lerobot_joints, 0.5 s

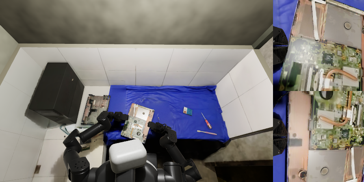R joints 4 -35 21 -120 31 41 60, 389 -179 44, 32 37 -87, 93 -30 22, 0. L joints -40 39 -64 -98 -9 33 -48, 469 66 43, 21 -44 -88, -96 10 -28, 0. Camera 80 -48 1343, 47 1 -88, 2 -100 0
{"right_j1.pos": 3.8, "right_j2.pos": -34.6, "right_j3.pos": 20.7, "right_j4.pos": -119.7, "right_j5.pos": 31.3, "right_j6.pos": 41.4, "right_j7.pos": 60.4, "right_grip.pos": 0, "left_j1.pos": -40.1, "left_j2.pos": 38.9, "left_j3.pos": -64.0, "left_j4.pos": -97.9, "left_j5.pos": -8.6, "left_j6.pos": 33.2, "left_j7.pos": -47.9, "left_grip.pos": 0}

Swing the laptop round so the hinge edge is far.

{"right_j1.pos": -4.8, "right_j2.pos": -35.5, "right_j3.pos": 23.3, "right_j4.pos": -111.1, "right_j5.pos": 27.2, "right_j6.pos": 29.0, "right_j7.pos": 64.5, "right_grip.pos": 0, "left_j1.pos": -31.9, "left_j2.pos": 40.5, "left_j3.pos": -59.3, "left_j4.pos": -111.2, "left_j5.pos": -4.5, "left_j6.pos": 45.3, "left_j7.pos": -41.0, "left_grip.pos": 0}
